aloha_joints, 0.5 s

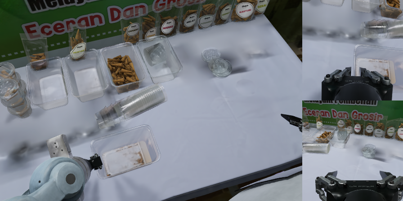R joints -110 78 71 137 17 -33 -40, 303 -318 235, 78 24 -57, 28 -96 -1, 104. L joints 21 -12 45 -122 -110 16 -39, 371 256 98, 42 -17 -89, 0 -98 18, 21. Camera 66 188 872, 50 -18 -85, -32 -95 1
[0.368, -0.214, 0.794, -2.127, -1.914, 0.282, -0.684, 0.20, -1.917, 1.365, 1.243, 2.384, 0.291, -0.571, -0.694, 1.00]

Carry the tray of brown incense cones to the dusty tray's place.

[0.357, -0.146, 0.779, -2.196, -1.943, 0.291, -0.689, 0.21, -1.917, 1.365, 1.243, 2.384, 0.291, -0.571, -0.694, 1.00]
